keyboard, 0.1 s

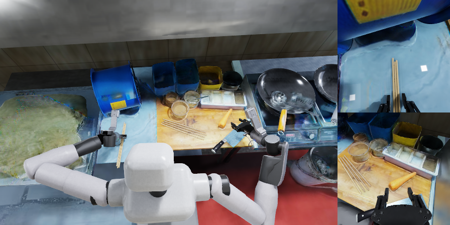R 361 1010 517, -34 59 73, 90 -1 43, 47. L -322 1175 512, 2 91 42, 100 0 -4, 29. Camera 1193, -2 87 50, 100 2 0

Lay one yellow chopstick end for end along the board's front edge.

R> a1 x1 L> r2 x1
